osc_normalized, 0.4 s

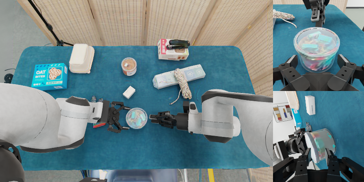R 410 -69 74, 8 92 -38, -26 -35 -90, 32. L 408 56 46, 1 -88 -48, -100 -2 1, 85. Camera 281 9 759, 36 2 -93, 8 -100 0

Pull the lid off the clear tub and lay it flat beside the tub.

[0.001, 0.054, -0.007, 0.146, -0.331, 0.248, 0.25, 0.000, 0.000, 0.000, 0.000, 0.000, 0.000, -1.00]
